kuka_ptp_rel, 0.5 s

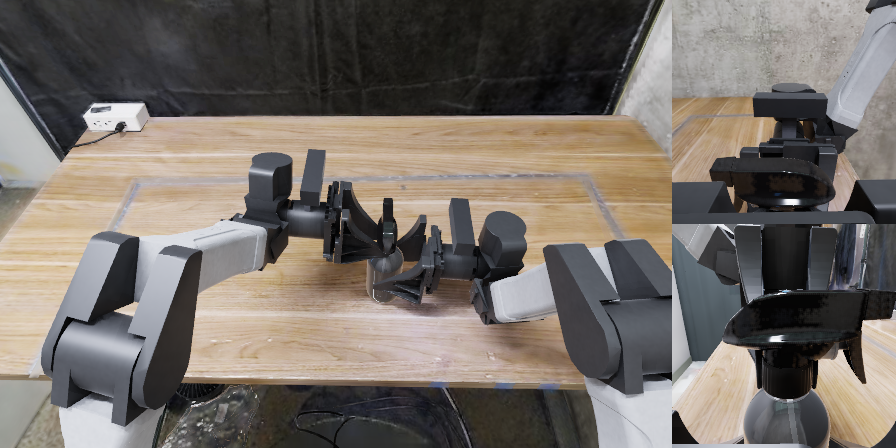R joints 5 137 71 65 -80 0, 458 -45 57, 10 100 0, 100 -10 1, 56. L joints -15 131 90 23 79 16, 461 -41 128, -7 -100 -6, -100 6 2, 28. Camera 34 19 634, 68 2 -73, 1 -100 -2

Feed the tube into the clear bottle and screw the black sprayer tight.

R: PTP_REL {A1 -0.02, A2 0.15, A3 0.01, A4 0.34, A5 -0.16, A6 -0.02}
R: GRIP(15.6)
L: PTP_REL {A1 0.05, A2 -0.01, A3 0.05, A4 -0.06, A5 0.05, A6 0.08}
L: GRIP(0.0)
